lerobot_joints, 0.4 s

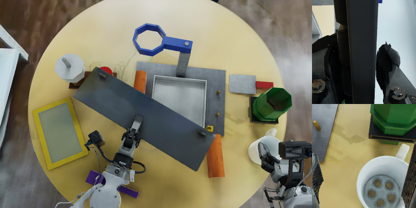R joints -85 4 47 -132 -7 33 -15, 390 -297 191, 87 17 -46, 19 -98 0, 74. L joints 101 -71 -55 -108 -4 -8 28, 402 106 172, 98 -17 -3, 2 -3 100, 22. Camera 221 22 918, 31 5 -95, 16 -99 0
{"right_j1.pos": -84.9, "right_j2.pos": 4.1, "right_j3.pos": 46.8, "right_j4.pos": -132.5, "right_j5.pos": -6.7, "right_j6.pos": 32.9, "right_j7.pos": -14.6, "right_grip.pos": 62, "left_j1.pos": 100.7, "left_j2.pos": -70.9, "left_j3.pos": -54.6, "left_j4.pos": -107.7, "left_j5.pos": -3.7, "left_j6.pos": -8.3, "left_j7.pos": 28.1, "left_grip.pos": 18}

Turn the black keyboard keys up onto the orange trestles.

{"right_j1.pos": -84.9, "right_j2.pos": 4.1, "right_j3.pos": 46.8, "right_j4.pos": -132.5, "right_j5.pos": -6.7, "right_j6.pos": 32.9, "right_j7.pos": -14.6, "right_grip.pos": 63, "left_j1.pos": 106.4, "left_j2.pos": -66.0, "left_j3.pos": -58.0, "left_j4.pos": -111.7, "left_j5.pos": -5.5, "left_j6.pos": -11.0, "left_j7.pos": 29.1, "left_grip.pos": 0}
